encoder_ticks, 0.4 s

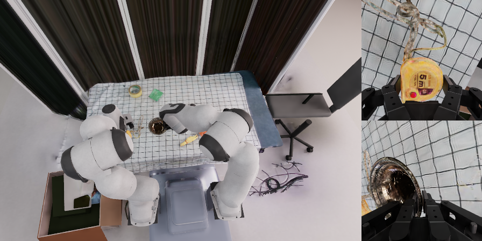R joints 50 12 -11 -138 83 159 -68, 419 95 108, 12 52 -85, -20 -82 -53, 7. L joints -9 -6 28 -157 6 152 35, 377 368 108, 0 0 -100, -92 -40 0, 64. Camera -183 29 1250, 50 -2 -87, -6 -100 -1
2622,2189,1920,478,2988,3853,1273,7,1941,1983,2368,259,2116,3778,2441,64

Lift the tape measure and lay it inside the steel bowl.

2692,2275,2003,568,3093,3958,1321,0,1941,1983,2368,259,2116,3778,2441,24
